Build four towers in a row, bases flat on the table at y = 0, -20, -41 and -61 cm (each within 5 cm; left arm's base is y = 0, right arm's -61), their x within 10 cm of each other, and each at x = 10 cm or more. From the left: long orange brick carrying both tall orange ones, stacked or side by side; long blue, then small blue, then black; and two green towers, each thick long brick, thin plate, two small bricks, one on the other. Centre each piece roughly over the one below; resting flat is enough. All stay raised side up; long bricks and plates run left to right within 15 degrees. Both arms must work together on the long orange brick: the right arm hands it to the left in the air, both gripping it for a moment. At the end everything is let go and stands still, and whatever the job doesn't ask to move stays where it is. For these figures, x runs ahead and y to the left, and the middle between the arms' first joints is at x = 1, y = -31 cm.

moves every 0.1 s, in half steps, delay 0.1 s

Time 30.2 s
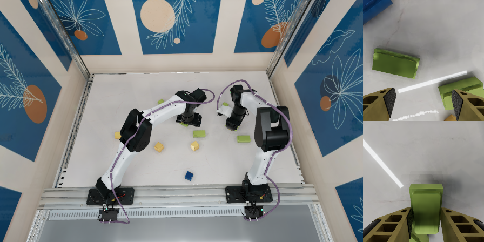C560 R566735377500600499553501585031 L510732379509598515596495473067

R559416429497438499500 L480416611554624452494
R574454414497426499500 L479440601559622454500
R573486406495418497500 L481454594565616454500
R553518427496430499500 L494486573559596461500
R534536456500444500500 L506518553551578467500
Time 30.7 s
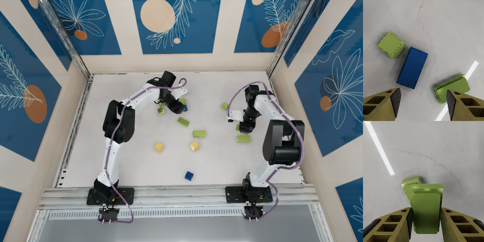C560 R577725365500600499521501598031 L495727404546587518554488417055

R517530488506462500500 L521532527535554477500
R510516505510476499500 L530532507522538483500
R507498517513486500500 L532510501515524487500
R507490515510492499500 L526488504513516488500
R506488506506496500500 L525480505509512489500
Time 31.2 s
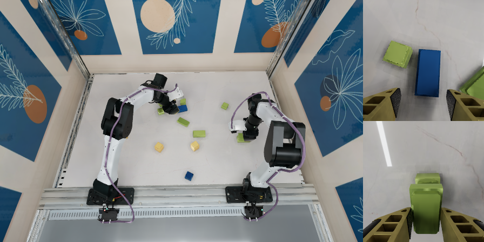C560 R579731361500600497502503600031 L493734408557580517532497405055

R507488502 L521484502505510490500
R506488500 L521484500503508491500
R506488500 L521484500503506491500
R504488501 L517486501503506491500
R502488499 L515488502504504492500
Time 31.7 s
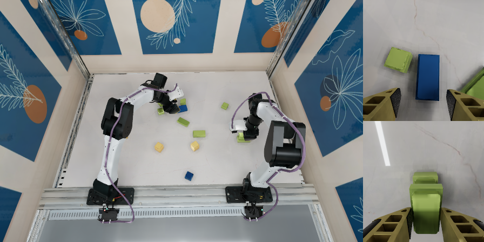C560 R580732362500600498501502600031 L494733409560578518529499404055

R500490500 L511492501
R500490500 L506496500
R499496498
hold
hold
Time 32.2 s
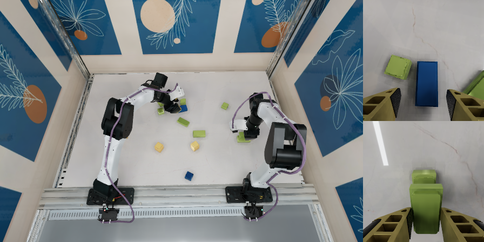C560 R580730362500600500500500600031 L496732409563576518527500404055

hold
R499508496 L503518501499500503500
R496518495499498503500 L507538502499502503500
R496526495 L506552498
R497532499 L501560491
R497524505 L497544490
R497518509 L496526495
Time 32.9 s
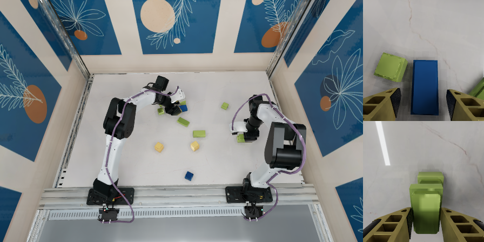C560 R580732360500600498500502600031 L497738408563576516527499404055

R497514509 L499512503
R496512508 L499510503
R495512506 L497512499
R497512505 L497512499
R497512505 L497512497
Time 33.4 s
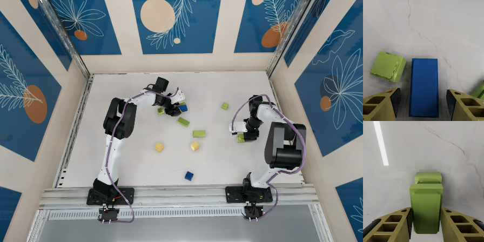C560 R580733361500600500500500600031 L497739408563576517527500404055

R497512503 L497512497
R496510501 L497510497
R496508499 L497506499
R497506499499500503524 L498502501499500503472
R497504499499500503524 L498502501499500503472
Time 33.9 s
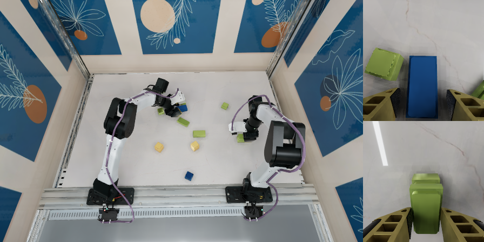C560 R580734362500600500500500600036 L497740408563576517526499404048

R497488499500500500514 L498502501499500503486
R499470498 L499500503499500503495
R496438501 L501492502499500503495
R495406504502504499500 L499482503499500503495
R467412527511520501500 L498450501498500501505
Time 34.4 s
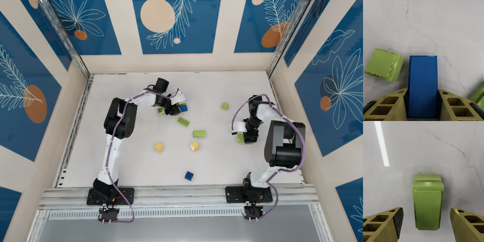C560 R580732362499600499499501600054 L497740408562576516526499403031

R440432538515536502500 L498418501
R397460560523560505500 L498396501
R371472584530580509500 L497384497
R358478614540596515500 L483400478504504499500
R358482637545608517500 L471414461506506498500
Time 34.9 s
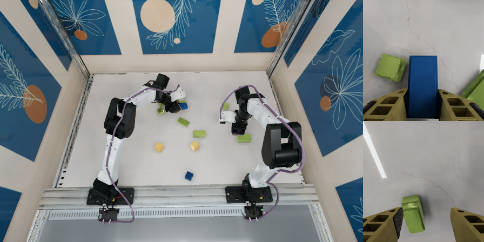C560 R563725371498600509521491597054 L497735408561578513526496403031

R361482646549614522500 L447428433508512498500
R364476654553616528500 L430446404508516498500
R361472657554616533500 L418458392509520495500
R359470657556614539500 L412458393512522490500
R357468658558612545500 L418456400515522487500
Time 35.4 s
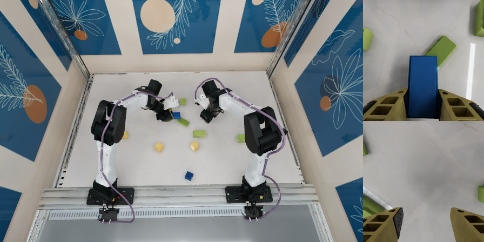C560 R536727390497596527567482572054 L487733392558581506519493402031

R358466656559608549500 L425458400517524486500
R371464643555598550500 L440466414517524486500
R384462631553590548500 L449478426517522486500
R426478599544570539500 L470494453513516488500
R456496573534552529500 L484508469511512488500
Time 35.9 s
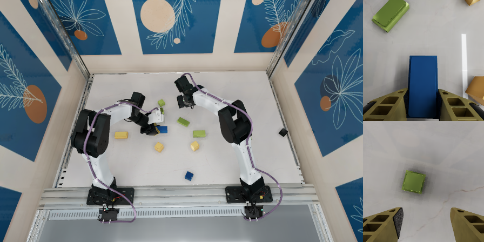C560 R506730415497585553598492518054 L470734370560580499506494400031

R485504547526534517500 L497500490511508488500
R491502538522524510500 L502494499511504488500
R493488532521518506500 L501488504509500489500
R496484526520514504500 L503486501505500490500
R497484524517512501500 L502484499503498491500
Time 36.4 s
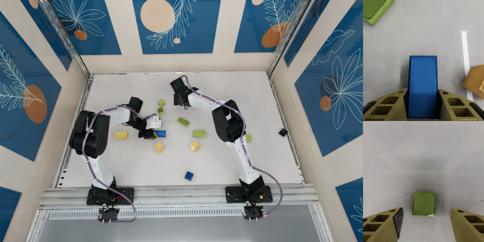C560 R502733419498581558600500504054 L469737367561579499501498400031

R498486521515512502500 L501482497501498491500
R498484520515510500500 L501482496500498492500
R498484520515510500500 L500482494500498492500
R497486518513508500500 L501484496500498492500
R495490512510506499500 L501484496
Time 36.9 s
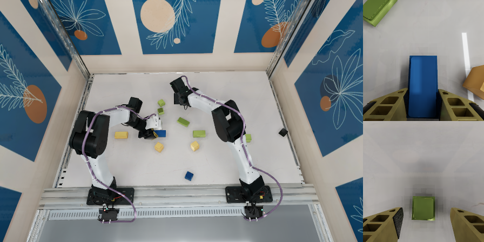C560 R503733421499579561600500501054 L469737367563578500502498400031

R496492508506504500500 L503484501
R497492505 L501484504
R497492505 L501490502
R499494504
R499494503
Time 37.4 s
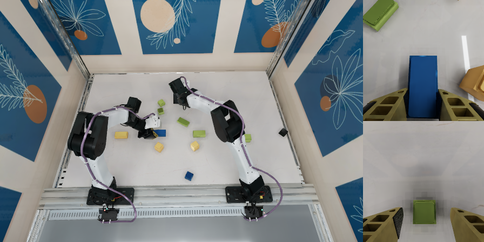C560 R502732422501577564600500498054 L469735367565576500502499400031

R499496503
R499496503
R498496501
hold
R501504497
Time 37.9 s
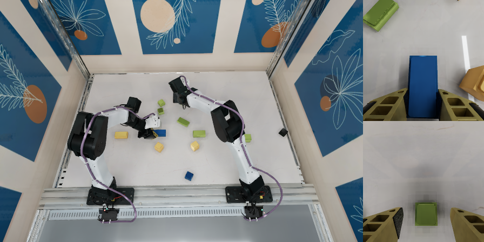C560 R502731423501576565600501498054 L469735367565576501502499400031

R501504497
R501504497
R501504497
R501504497
R501504497
R501504497
R501504497
R498522501
R495542504
R497556499
R498556494
R498534494
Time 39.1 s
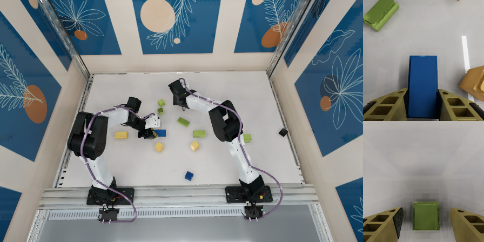C560 R502736423502578563600499498054 L469735367565576501502499400031

R497516499
R494506502506500505500
R496504499
R497508497 L499512503
R499506496 L499522503
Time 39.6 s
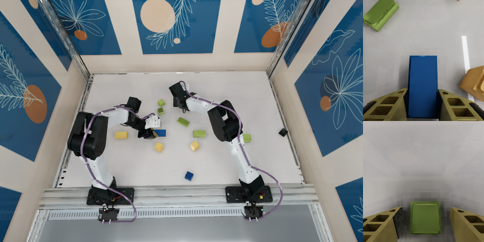C560 R502740422501577564600500498054 L469735367565576501502499400031

L499530503
L498536501500500500500
R497498499 L498534501
R499498496 L500530500
R499498496498500501472 L500528500
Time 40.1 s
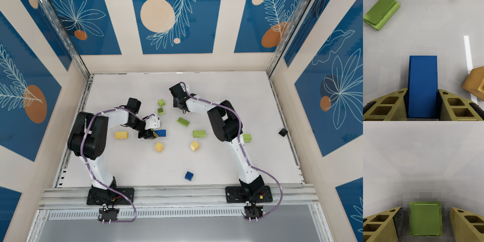C560 R502741422501576565600501498054 L469736368565576502502502400031

R499500496497500499472 L499526498
R499500496497498499486 L499528496494500500500
L498528494494500500500
R501484497 L498522494
R501468497 L499512496
